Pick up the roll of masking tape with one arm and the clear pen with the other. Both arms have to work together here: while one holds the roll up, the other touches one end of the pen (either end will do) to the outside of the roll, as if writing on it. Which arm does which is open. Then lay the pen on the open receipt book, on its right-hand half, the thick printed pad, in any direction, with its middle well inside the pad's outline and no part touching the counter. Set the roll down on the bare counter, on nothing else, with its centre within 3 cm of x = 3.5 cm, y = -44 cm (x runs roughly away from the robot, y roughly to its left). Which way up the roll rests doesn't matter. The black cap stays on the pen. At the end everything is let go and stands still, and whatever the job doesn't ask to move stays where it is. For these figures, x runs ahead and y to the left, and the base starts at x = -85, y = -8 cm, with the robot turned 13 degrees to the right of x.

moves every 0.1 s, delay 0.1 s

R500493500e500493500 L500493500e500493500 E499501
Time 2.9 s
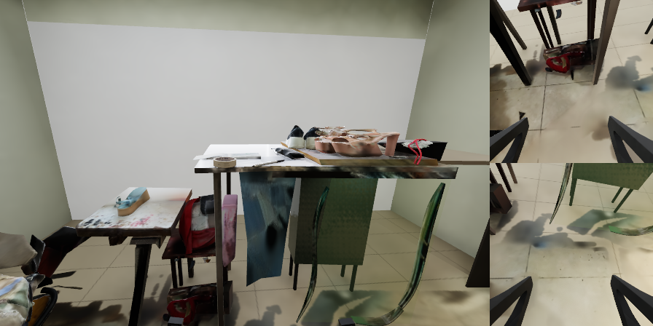C513 R586690370508562578599484503090e578658219 L441686368491559580599514501089e451658217 E500513

R497488500e500486500 L496486499e498486500
R497482500e500480500 L496480500e498480500
R499479500e500478500 L497479500e499478500
R499479500e500478500 L497478499e499478500
R498479499e500478500 L497477500e499478500
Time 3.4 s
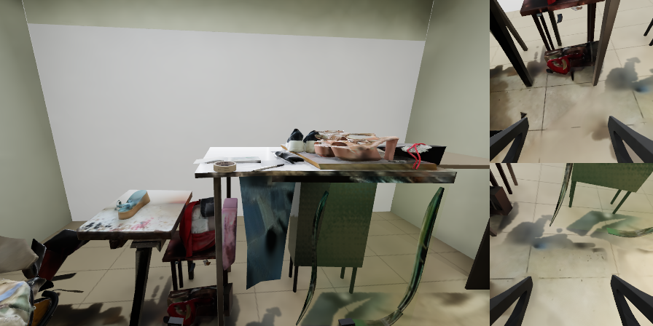C513 R586690370508562578599484503090e578659219 L441686368491559580599514501089e451659217 E500513

R498479499e500478500 L497478500e498478500
R498479500e500477500 L497478500e498477500
R498479500e500477500 L497477500e499477500
R498479500e500477500 L497477500e499477500
R498479500e500478500 L497477500e499478500
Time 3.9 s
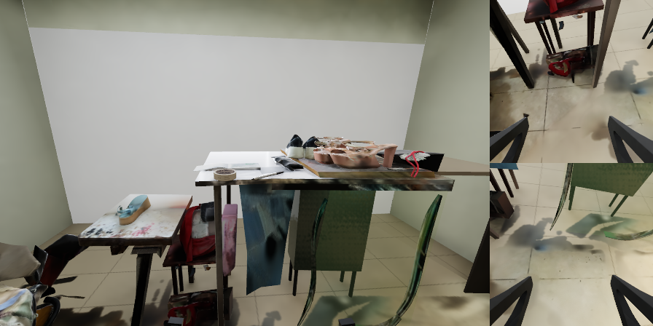C513 R586690370508562578599484503090e578659219 L441686368491559580599514501089e451659217 E500513

R498478500e500478500 L497477500e498478500
R499479500e500478500 L497477500e498478500
R499479500e500478500 L496478500e498478500
R499479500e500478500 L497478500e499477500
R498479500e500477500 L497478500e499477500
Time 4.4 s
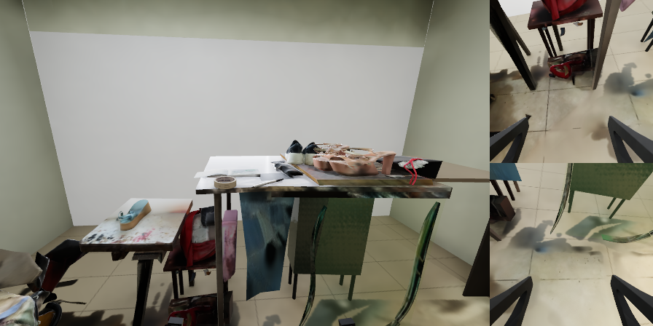C513 R586690370508562578599484503090e578659219 L441686368491559580599514501089e451659217 E500513

R498479500e500477500 L497477500e499477500
R499479500e500478500 L497477500e499478500
R499479500e500478500 L497477500e498478500
R498479500e500478500 L497478500e498478500
R498479500e500478500 L497477500e499477500
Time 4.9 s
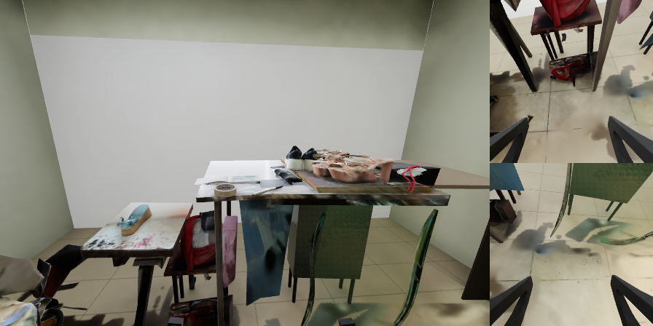C513 R586690370508562578599484503090e578659219 L441686368491559580599514501089e451659217 E500513

R498479500e500478500 L497477500e499477500
R499479500e500478500 L497477500e499477500
R499478500e500478500 L497478500e499478500
R499478500e500478500 L497477500e498478500
R499478500e500478500 L498477500e498477500
